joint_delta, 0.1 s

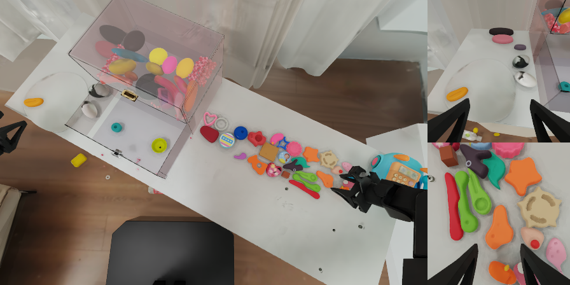R joints -49 67 64 -37 -18 71 -13, 373 -592 42, 31 39 -87, 77 -64 -1, 51. L joints 17 -43 -3 88 47 -19 -42, 521 372 162, 83 -30 -47, -35 -94 -1, 73. Camera 339 -188 686, 24 0 -97, 2 -100 1

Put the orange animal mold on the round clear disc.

R507495496496490490510501 L500500500500500500500501
